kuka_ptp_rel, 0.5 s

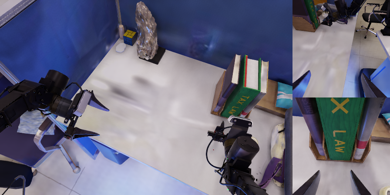R joints -4 112 53 38 0 0, 521 -322 64, 92 -3 -39, -3 -100 0, 50. L joints -1 104 87 -57 64 74, 367 125 193, 3 -92 -40, -100 -4 3, 87. Camera 166 -77 747, 50 13 -86, 24 -97 0

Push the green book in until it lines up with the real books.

R: PTP_REL {A1 -0.55, A2 -20.74, A3 -13.63, A4 -7.06, A5 -0.36, A6 -0.25}
R: GRIP(50.4)
L: GRIP(87.7)
